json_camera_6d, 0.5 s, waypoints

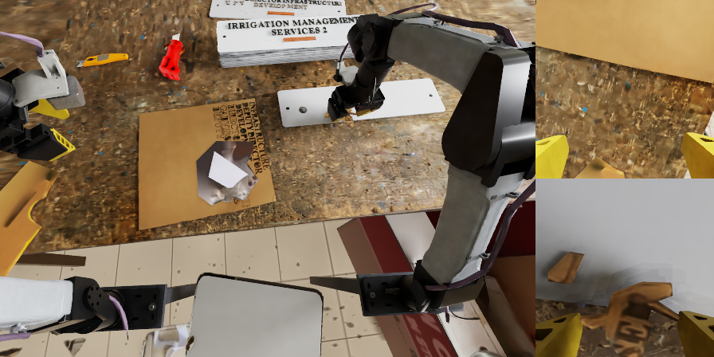R 216 -171 644, -3 34 94, 96 -26 12, 61. L -364 -86 425, 20 27 94, 41 85 -34, 74. Camera 564, 2 -37 -93
{"right": {"position": [0.216, -0.171, 0.644], "rotation": [-0.285, -0.904, 0.320, 0.958, -0.259, 0.123], "gripper": 0.061}, "left": {"position": [-0.364, -0.086, 0.425], "rotation": [0.888, -0.455, -0.059, 0.412, 0.847, -0.337], "gripper": 0.074}}

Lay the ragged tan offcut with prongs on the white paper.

{"right": {"position": [0.055, -0.111, 0.585], "rotation": [-0.815, -0.566, 0.125, 0.573, -0.753, 0.325], "gripper": 0.058}, "left": {"position": [-0.364, -0.086, 0.425], "rotation": [0.888, -0.455, -0.059, 0.412, 0.847, -0.336], "gripper": 0.074}}
